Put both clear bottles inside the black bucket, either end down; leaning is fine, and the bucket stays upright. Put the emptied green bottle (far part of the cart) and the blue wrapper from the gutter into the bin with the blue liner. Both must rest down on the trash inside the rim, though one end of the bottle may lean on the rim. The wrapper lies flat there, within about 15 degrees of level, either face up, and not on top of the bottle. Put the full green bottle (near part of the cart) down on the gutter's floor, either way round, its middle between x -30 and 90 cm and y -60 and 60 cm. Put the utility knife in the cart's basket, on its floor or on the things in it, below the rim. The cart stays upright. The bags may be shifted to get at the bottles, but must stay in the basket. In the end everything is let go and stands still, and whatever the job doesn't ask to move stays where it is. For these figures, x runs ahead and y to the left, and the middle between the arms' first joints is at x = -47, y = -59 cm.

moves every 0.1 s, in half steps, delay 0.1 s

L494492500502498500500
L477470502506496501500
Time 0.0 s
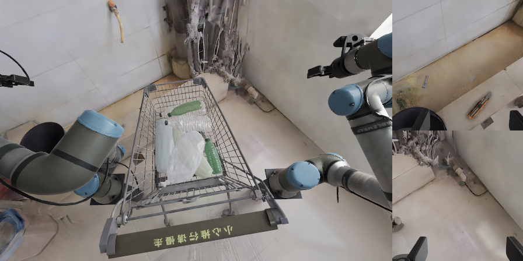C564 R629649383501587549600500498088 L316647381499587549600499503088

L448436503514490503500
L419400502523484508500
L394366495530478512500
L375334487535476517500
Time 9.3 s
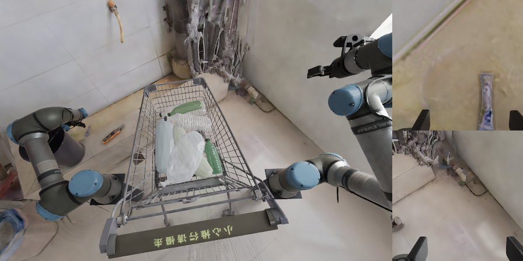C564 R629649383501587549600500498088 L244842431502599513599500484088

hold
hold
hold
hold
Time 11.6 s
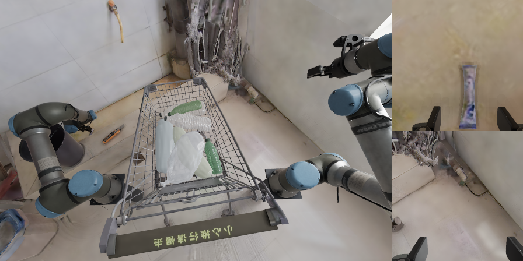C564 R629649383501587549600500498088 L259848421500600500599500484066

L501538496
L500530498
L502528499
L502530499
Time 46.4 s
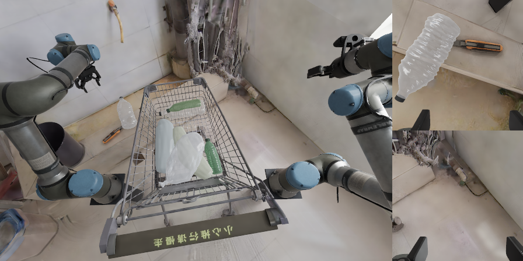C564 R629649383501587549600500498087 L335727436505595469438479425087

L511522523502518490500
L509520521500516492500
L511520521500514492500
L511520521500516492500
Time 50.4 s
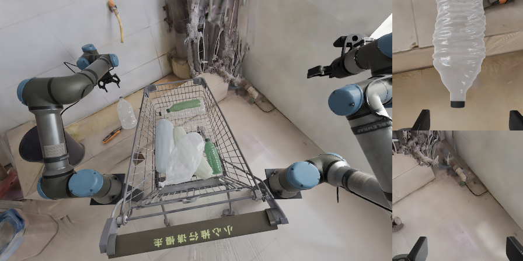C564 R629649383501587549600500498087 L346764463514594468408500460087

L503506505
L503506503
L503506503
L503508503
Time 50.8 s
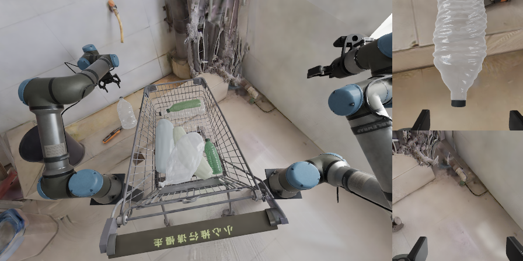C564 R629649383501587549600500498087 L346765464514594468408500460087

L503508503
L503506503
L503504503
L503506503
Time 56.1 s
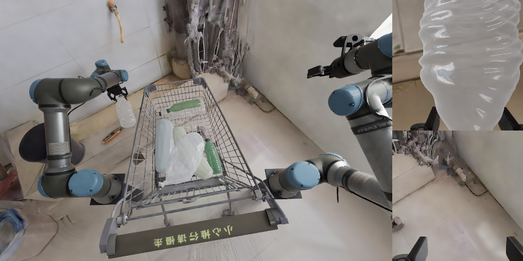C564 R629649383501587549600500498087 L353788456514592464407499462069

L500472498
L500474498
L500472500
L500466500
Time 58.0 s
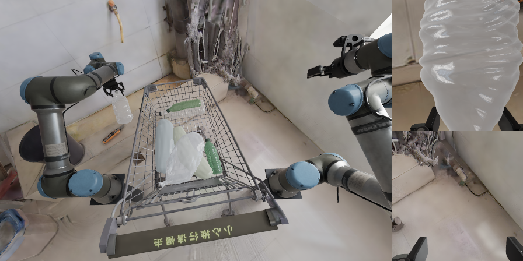C564 R629649383501587549600500498087 L351772454513592463409497460068

L441442466491470518490
L429428455488464522490
L417416444485458525490
L410406431484452529490
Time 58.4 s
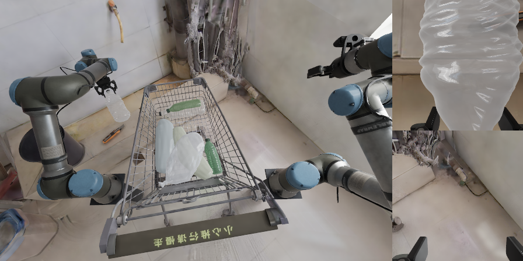C564 R629649383501587549600500498087 L339760447510591460420483442068

L404398422483448533490
L399390410483446535490
L396384399482444539490
L397376387483442543490
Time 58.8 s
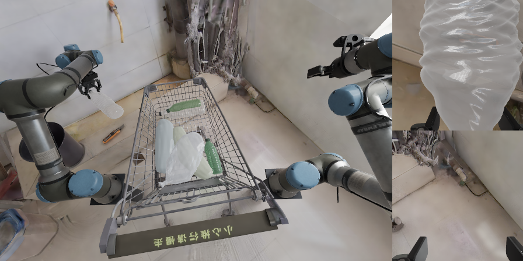C564 R629649383501587549600500498087 L323743434505588453445464425068

L399374379482440545490
L403370372484440545490
L407372364484442545490
L415372358484444547490
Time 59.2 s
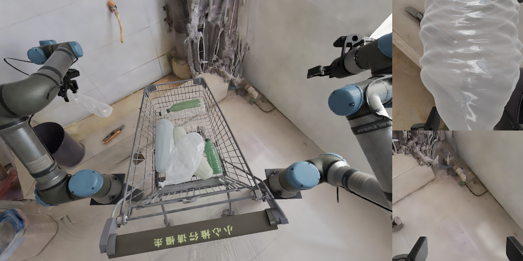C564 R629649383501587549600500498087 L303717409500583444494444417068

L422376354484446547490
L430378354486448548490
L438384356486452546490
L447390360487454544490
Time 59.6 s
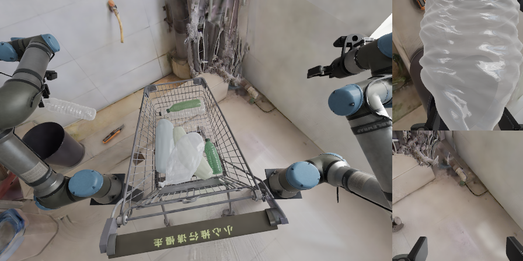C564 R629649383501587549600500498087 L290695383496576436537441428068

L456398365487458542490
L465408371490462541490
L471416381491468537490
L477428397492472533490
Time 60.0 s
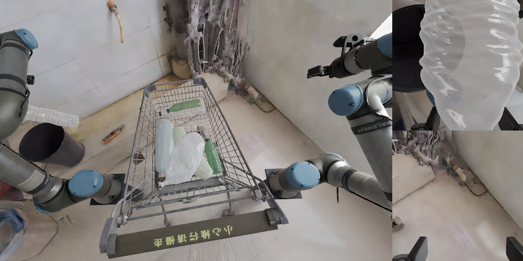C564 R629649383501587549600500498087 L283679362494571430564449443068

L483440413493476527490
L487452429494480523490
L491466446496486515490
L496480468498492510490
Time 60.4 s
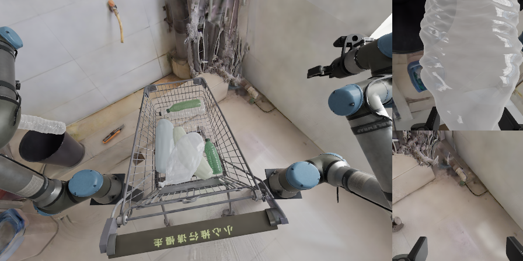C564 R629649383501587549600500498087 L280667345492566425580460456068

L498492485
L499500496
hold
hold
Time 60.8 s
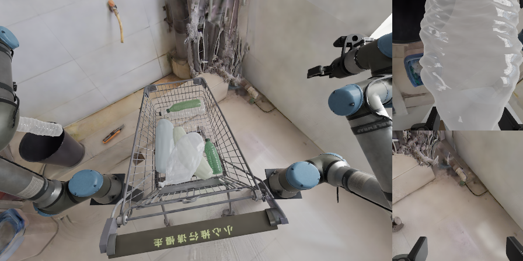C564 R629649383501587549600500498087 L280666344492566425581461457068

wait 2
L499500498499498504490
L496498493498488510490
L492496483497478520490
L488494476494466530490
L485492469493460535490
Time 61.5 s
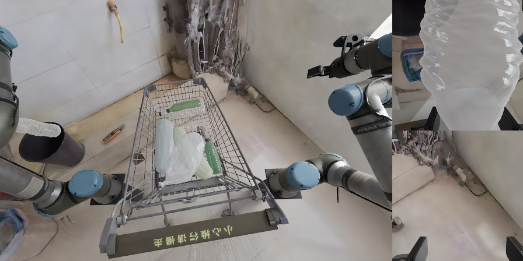C564 R629649383501587549600500498087 L279666342494564424588467465068

L482490466492458539490
L482490466492460539490
L485492471492464537490
L487492478492470531490
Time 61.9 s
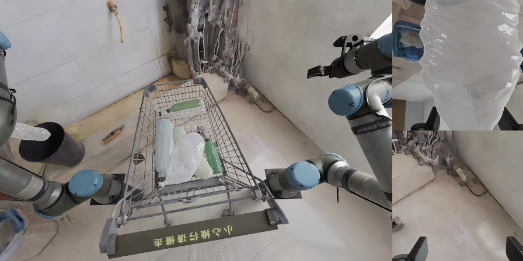C564 R629649383501587549600500498087 L276664336499560420599489490068

L491496485495482519490
L495498495498492510490
hold
hold
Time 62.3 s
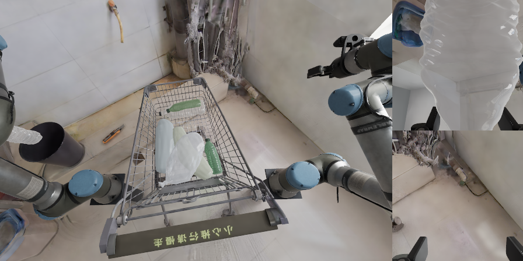C564 R629649383501587549600500498087 L275663333501557418600500501068

hold
hold
L499514504
L493554513
L488612522
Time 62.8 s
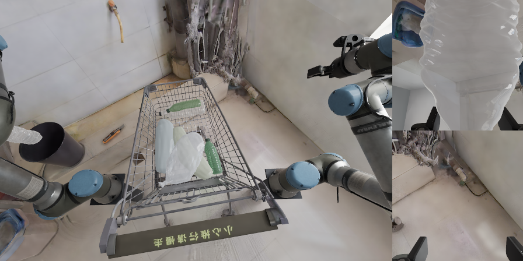C564 R629649383501587549600500498087 L274666334501558418600500501068

L486664523
L492696516
L499708506
L506702491
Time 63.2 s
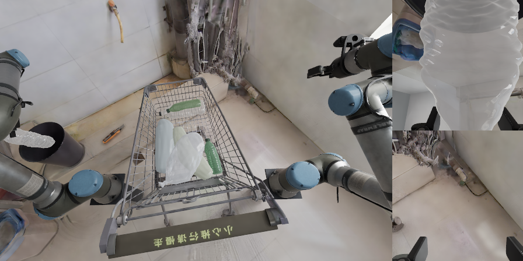C564 R629649383501587549600500498087 L272698337501558418600500501068

L511680480
L515642475
L511592480
L507542489
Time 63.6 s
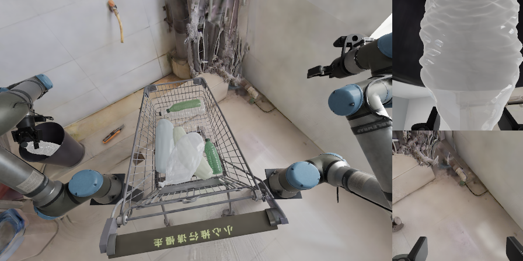C564 R629649383501587549600500498087 L274724334501557418600500501067

L502510499
hold
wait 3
L500512500
L500524500
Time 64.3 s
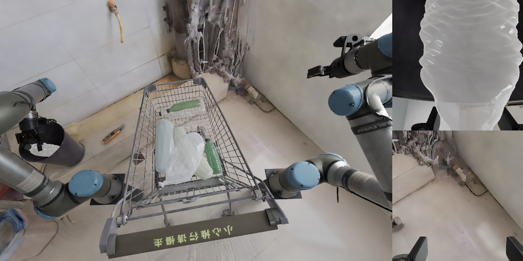C564 R629649383501587549600500498087 L275727333501557418600500501067

L500524500
L500520498499500498490
L500518498
L500514498
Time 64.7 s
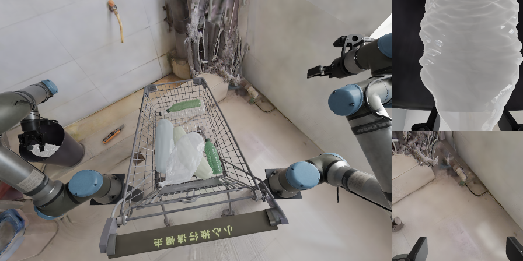C564 R629649383501587549600500498087 L275731333501557418600500501067

L500506500
L500500498500500500520
L500500498500500500520
L500500498500500500520
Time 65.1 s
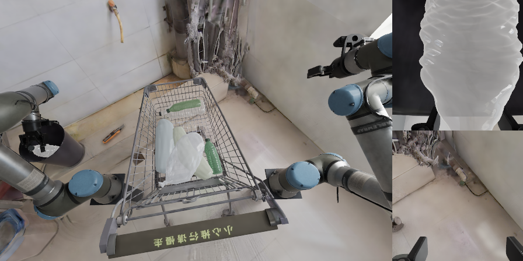C564 R629649383501587549600500498087 L275732333501557418600500501071

L500500500500500500513
hold
hold
hold
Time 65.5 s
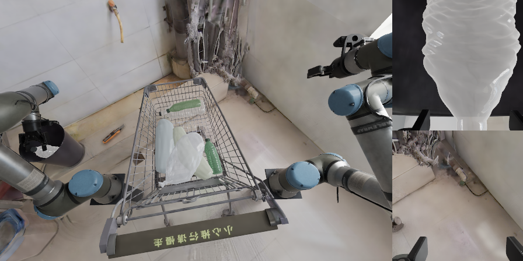C564 R629649383501587549600500498087 L275732333501557418600500501087

hold
hold
hold
hold
L500492508
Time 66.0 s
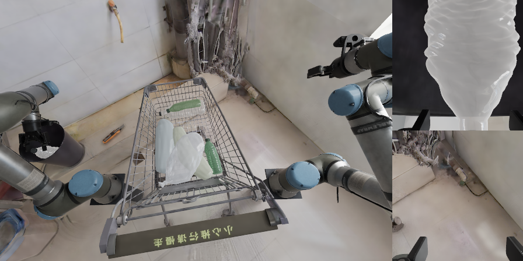C564 R629649383501587549600500498087 L275732333501557418600500501087

L500482516
L498476522
L498474524
L500474525
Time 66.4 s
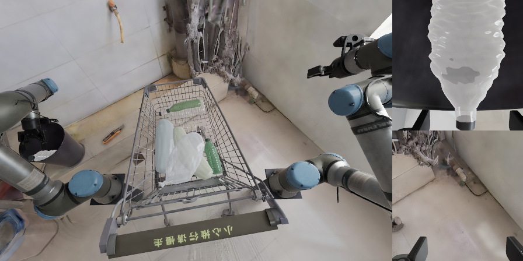C564 R629649383501587549600500498087 L275729336501557418600499501087

L501480519
L500480515
L499476512
L498468514
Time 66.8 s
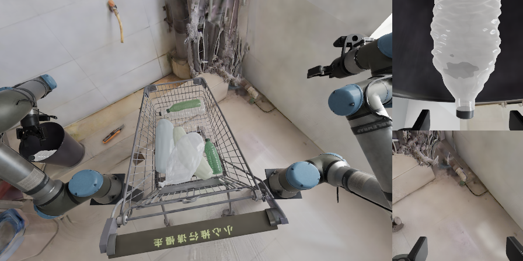C564 R629649383501587549600500498087 L275725339501557418600499501087

L499466512
L499466512
L501468513
L501468513
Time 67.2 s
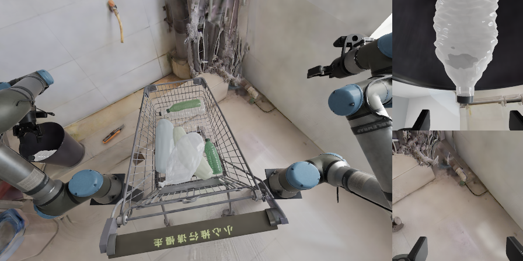C564 R629649383501587549600500498087 L274720341501557418600499501087

L499478510
L499488506
hold
hold
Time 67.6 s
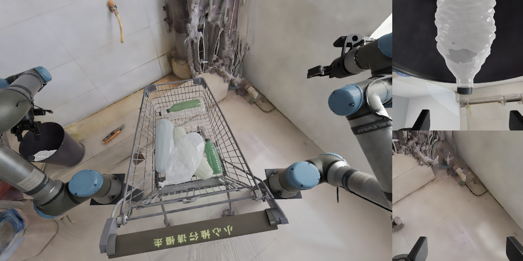C564 R629649383501587549600500498087 L274717342501557418600499501087

hold
L503498511502502500500
L517496539506506501500
L535494579512514501500
L562490621516520500500
L590486655523528500500
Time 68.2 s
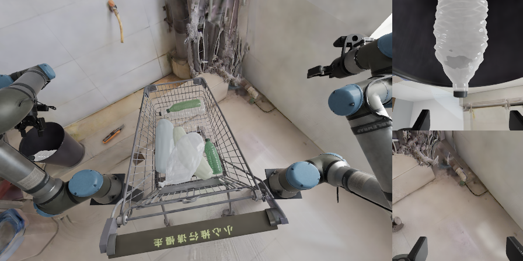C564 R629649383501587549600500498087 L278716351497560420600500496087

L622480682527534501500
L657474699532540498500
L695468705533544494500
L735462701536550489500
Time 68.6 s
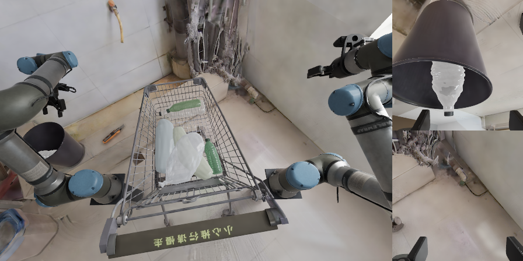C564 R629649383501587549600500498087 L306711388480575437596502472087

L664474625523534491500
L688468612523536489500
L730460609524540486500
L709464595524536488500
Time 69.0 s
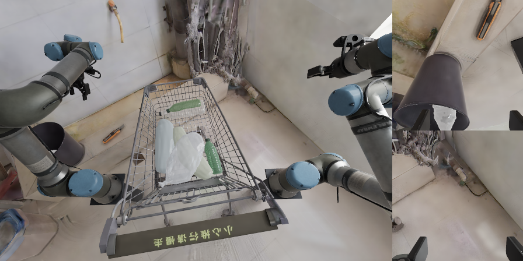C564 R629649383501587549600500498087 L337707409472584453588502453087

L722458569523536483500
L755450551522542479500
L731456543519538482500
L725454515517538482500
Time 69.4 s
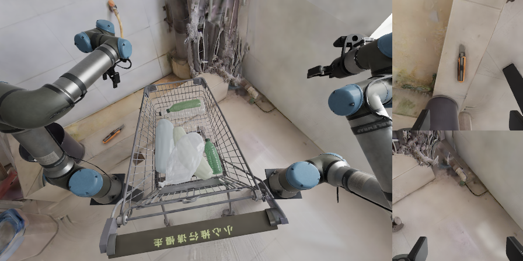C564 R629649383501587549600500498087 L382698423473593474573502432087

L748444492518540478500
L724450489516536479500
L706450468512534478500
L710446447510536478500
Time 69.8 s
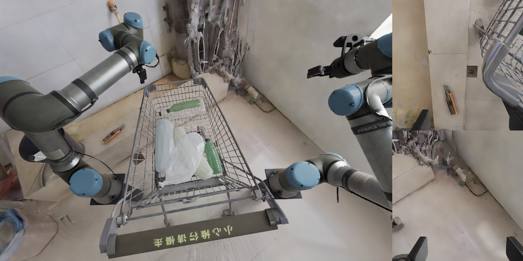C564 R629649383501587549600500498087 L421690422480597488557501418087

L773428417513548472500
L728434408510540476500
L682444412507534479500
L631456426504524483500
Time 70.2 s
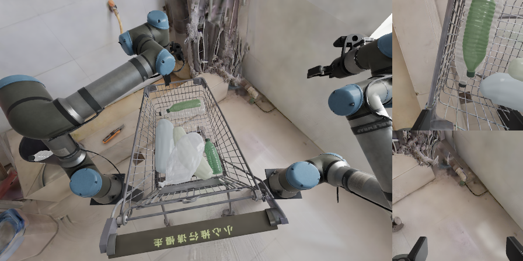C564 R629649383501587549600500498087 L466678407495600499532500405087

L578472454502516490500
L534488480501506496500
L509496496
hold
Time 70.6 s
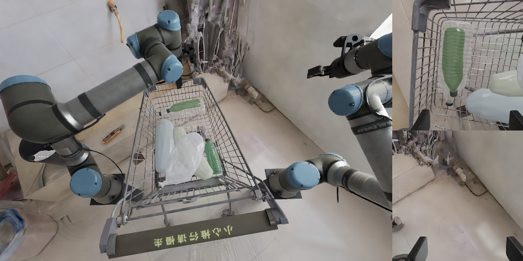C564 R629649383501587549600500498087 L476674401500600500526500403087

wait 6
L503514503
L512548511504502501500
L523594522508502502500
L528638528514504503500
L526664527515504504500
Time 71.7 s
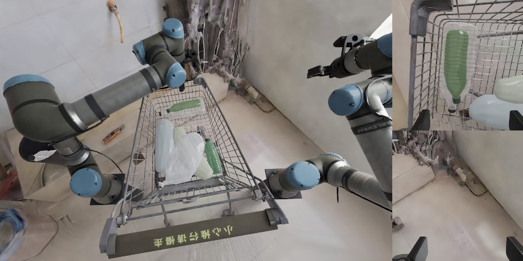C564 R629649383501587549600500498087 L480688404499600504525504403087

L517676521515504504500
L507670514514504503500
L498652508514502503500
L493620502512502503500
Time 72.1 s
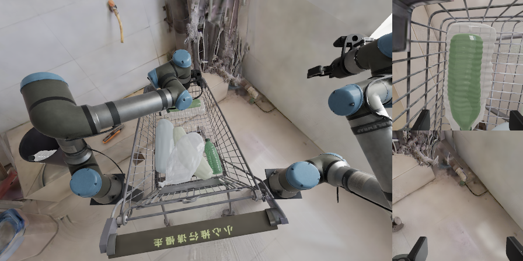C564 R629649383501587549600500498087 L482714407497599512522513403087

L492576500508502502500
L494534499
L498510500
hold
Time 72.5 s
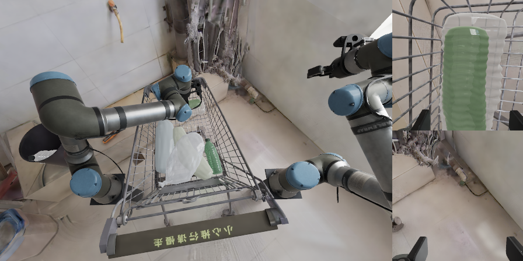C564 R629649383501587549600500498087 L481727407496599517521517404087

hold
hold
hold
L496510501
L493522502
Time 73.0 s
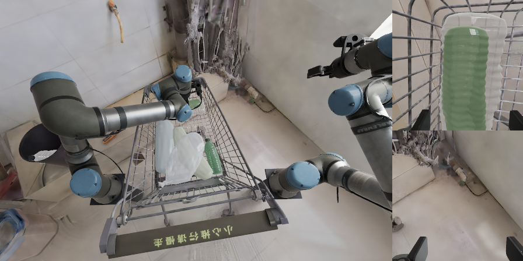C564 R629649383501587549600500498087 L481727407496599517521517404087

L489532503
L489534503
L491524502
L493526502
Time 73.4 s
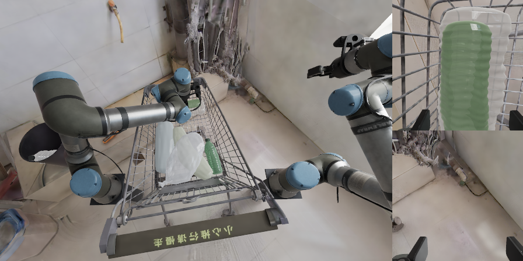C564 R629649383501587549600500498087 L480732408496598517521517404087

L493528504
L491536504
L491530504
L493530504
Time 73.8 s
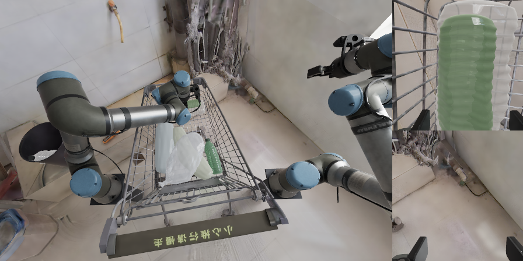C564 R629649383501587549600500498087 L479737408496598517521517404087

L495530505
L497530503
L498518501
L498508501
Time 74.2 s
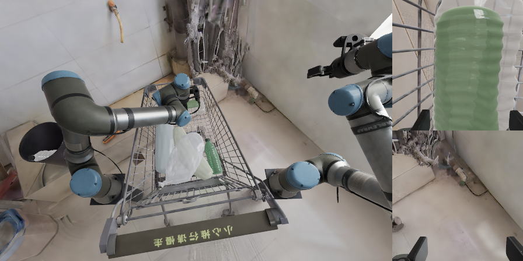C564 R629649383501587549600500498087 L478742409496598517521517404087

L496502501500498500460
L498502501500498500460
L498500500500500500460
L500500500500500500460
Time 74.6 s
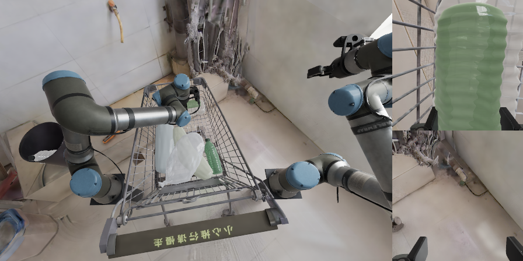C564 R629649383501587549600500498087 L478742409496598517522517404058

L500500498500500500460
L500500498500500500460
L498500500500500500460
L498500500500500500460
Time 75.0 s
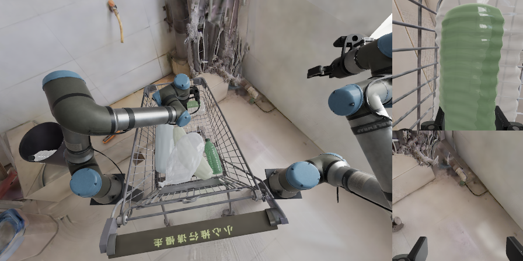C564 R629649383501587549600500498087 L478742409496598517521518404054

L499500498500500500460
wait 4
L497490495
L496478491
L495474488
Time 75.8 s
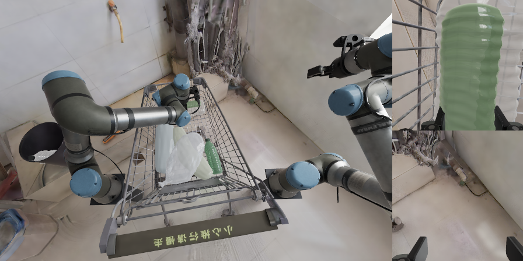C564 R629649383501587549600500498087 L478742409496598517521518404051

L499472489500500500460
L498470493500500500460
L500464494500500500460
L499462496500500500460
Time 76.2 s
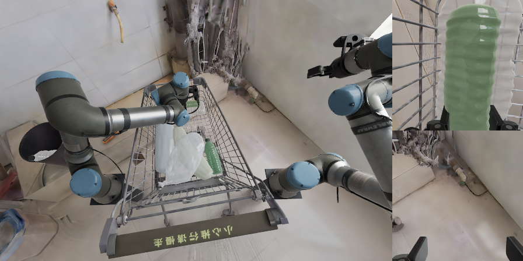C564 R629649383501587549600500498087 L477736407496598517521517404044

L500462494500500500460
L499468496
L502478499
L502490500
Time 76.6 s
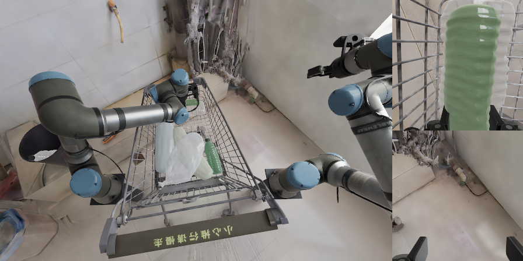C564 R629649383501587549600500498087 L476732406495599517521517404044

L502494500
hold
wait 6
L498474500500500498490
L486404498501504494490
